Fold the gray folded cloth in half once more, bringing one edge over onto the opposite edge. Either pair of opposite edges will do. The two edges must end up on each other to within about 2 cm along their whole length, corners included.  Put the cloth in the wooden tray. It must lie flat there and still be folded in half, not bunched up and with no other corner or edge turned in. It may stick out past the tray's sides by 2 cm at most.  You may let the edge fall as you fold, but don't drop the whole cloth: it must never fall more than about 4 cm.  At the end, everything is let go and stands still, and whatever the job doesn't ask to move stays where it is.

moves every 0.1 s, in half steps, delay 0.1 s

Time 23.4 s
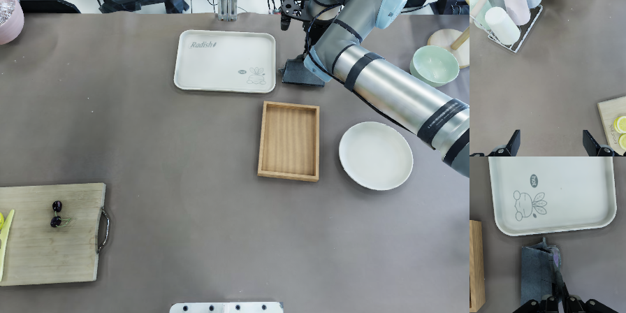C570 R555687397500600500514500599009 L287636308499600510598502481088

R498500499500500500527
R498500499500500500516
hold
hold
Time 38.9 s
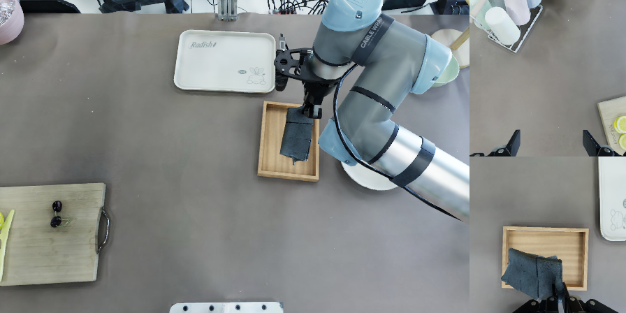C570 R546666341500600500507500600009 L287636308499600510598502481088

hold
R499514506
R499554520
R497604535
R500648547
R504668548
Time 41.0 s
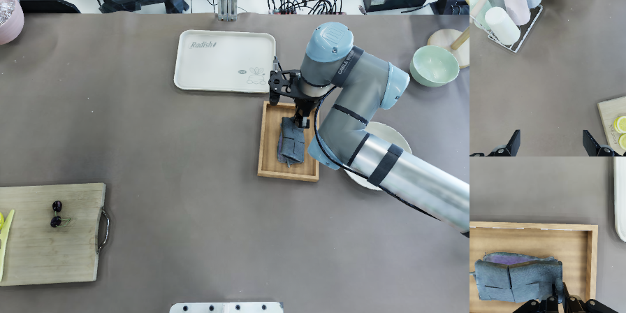C570 R546693348500600500507500600009 L287636308499600510598502481088

R501500498500500500527
R503500499500500500516
hold
hold
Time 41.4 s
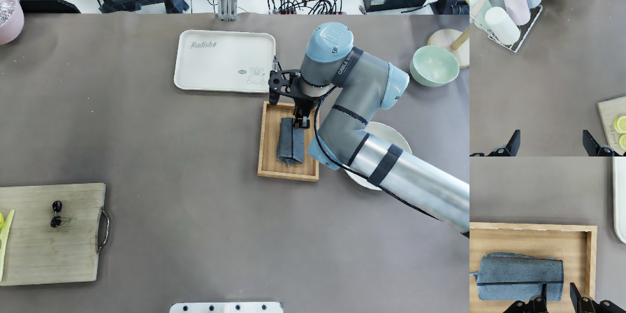C570 R546693348500600500507500600036 L287636308499600510598502481088

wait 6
R500476500
R500450500
R500406500500500500540
R504370502500502500540
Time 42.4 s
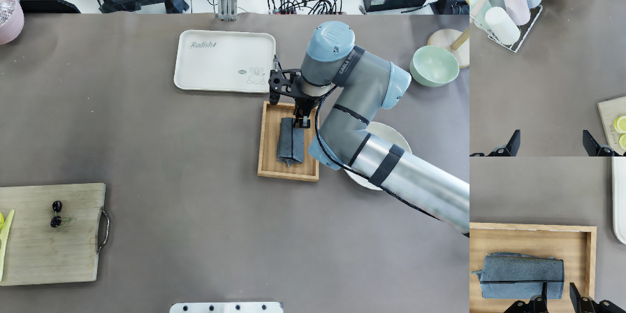C570 R546689348500600500507500600035 L287636308499600510598502481088

R504340500498502499540
R504320500498500499540
R503358499498500499540
R500398500500500500524
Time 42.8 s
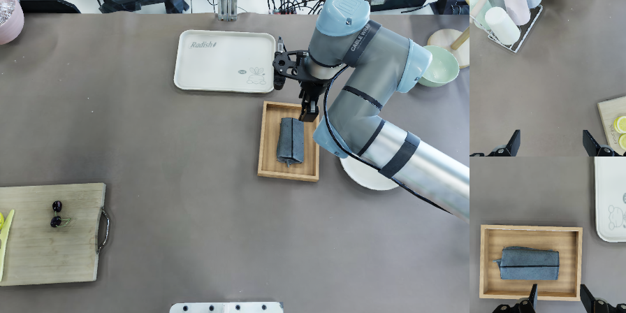C570 R547671348500600500507500600076 L287636308499600510598502481088

R500440500500500500512
R499468502500500500513
R499484502
R499490502
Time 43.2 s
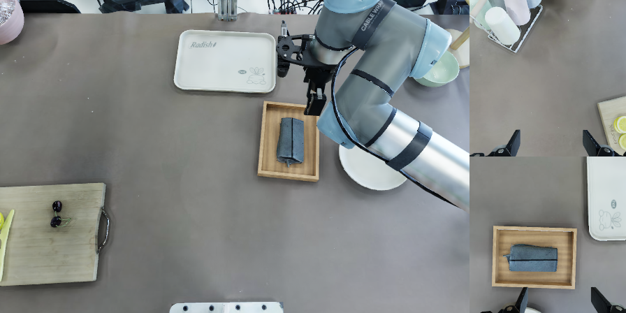C570 R547664348500600500507500600088 L287636308499600510598502481088

R499494502
R499496502
R499496502
R499496502
R499496502
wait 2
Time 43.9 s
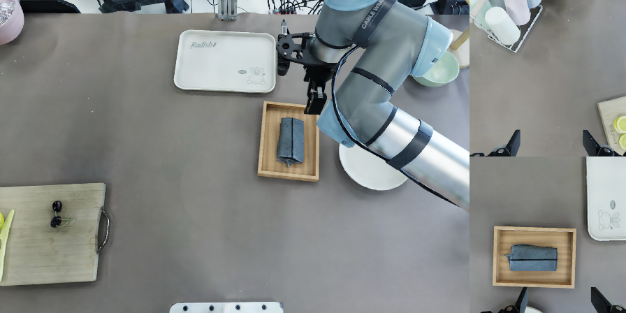C570 R546663348500600500507500600088 L287636308499600510598502481088

hold
hold
hold
hold
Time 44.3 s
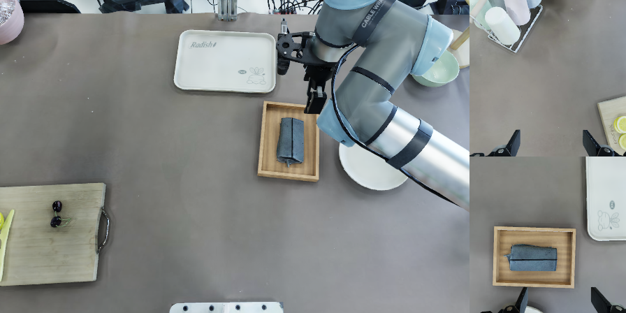C570 R546663348500600500507500600088 L287636308499600510598502481088

hold
hold
hold
hold
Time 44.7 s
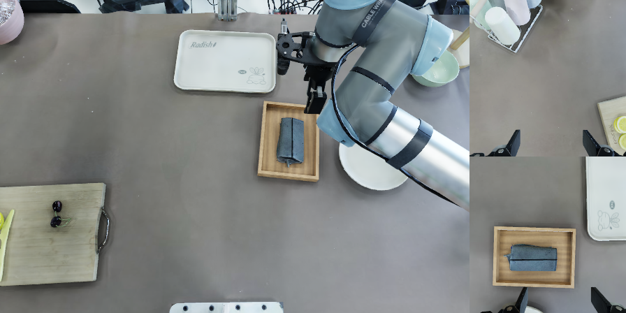C570 R546663348500600500507500600088 L287636308499600510598502481088

hold
hold
hold
hold
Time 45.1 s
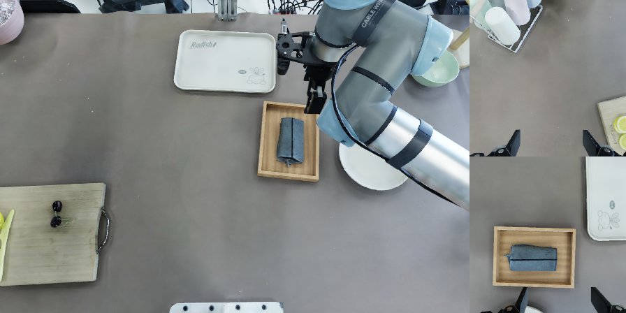C570 R546663348500600500507500600088 L287636308499600510598502481088

done
